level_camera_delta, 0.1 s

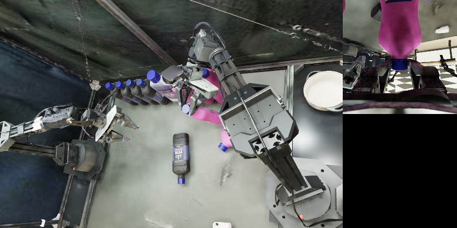R -297 593 250, -57 51 -64, 74 -1 -67, 30. L -554 638 220, 36 93 -10, -80 25 -54, 53. Camera 823, -48 81 34, 86 51 0

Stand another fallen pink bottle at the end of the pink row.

R506478504499507506470 L511507489506504505501
